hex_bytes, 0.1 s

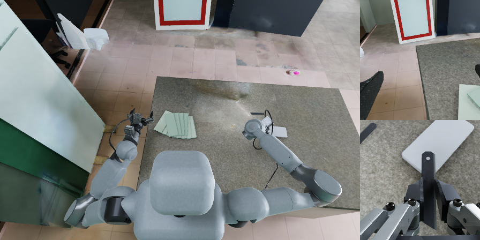R 539 1075 573, 52 79 33, 56 -2 -83, 17. L -193 961 649, 15 25 96, 99 1 -16, 100. Camera 1149, 2 86 52, 100 -2 0

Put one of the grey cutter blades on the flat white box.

89B7F68737468008F2FFF800800800800800800000
